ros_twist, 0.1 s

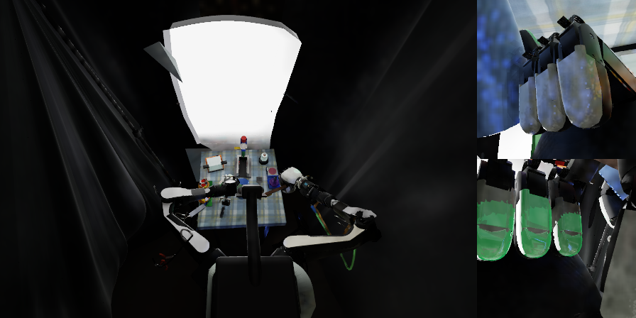R 376 -215 123, -18 64 -75, -93 -36 -9, 14, tips 50 97 67, 58 65 76, 27 85 -5, 45 78 -12, 57 80 -32. L 388 19 70, 20 -81 -56, 72 51 -47, 70, tips 33 -122 76, 39 -28 84, 18 -76 6, 34 -76 -8, 49 -75 -21. Camera -171 38 1256, 55 -1 -84, -1 -100 0

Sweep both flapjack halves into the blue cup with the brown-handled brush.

right_twist: {linear: {x: -0.054, y: 0.017, z: -0.057}, angular: {x: 0.00, y: 0.13, z: 0.10}}
right_gripper: {position: 0.000}
right_thumb: {thumb_x: 0.000, thumb_y: 0.000, thumb_z: 0.000}
right_index: {index_x: 0.000, index_y: 0.000, index_z: 0.000}
right_middle: {middle_x: 0.000, middle_y: 0.000, middle_z: 0.000}
right_ring: {ring_x: 0.000, ring_y: 0.000, ring_z: 0.000}
right_little: {little_x: 0.000, little_y: 0.000, little_z: 0.000}
left_twist: {linear: {x: -0.024, y: -0.010, z: 0.000}, angular: {x: 0.02, y: -0.10, z: -0.07}}
left_gripper: {position: 0.026}
left_thumb: {thumb_x: 0.000, thumb_y: 0.000, thumb_z: 0.000}
left_index: {index_x: 0.000, index_y: 0.000, index_z: 0.000}
left_middle: {middle_x: 0.000, middle_y: 0.000, middle_z: 0.000}
left_ring: {ring_x: 0.000, ring_y: 0.000, ring_z: 0.000}
left_little: {little_x: 0.000, little_y: 0.000, little_z: 0.000}
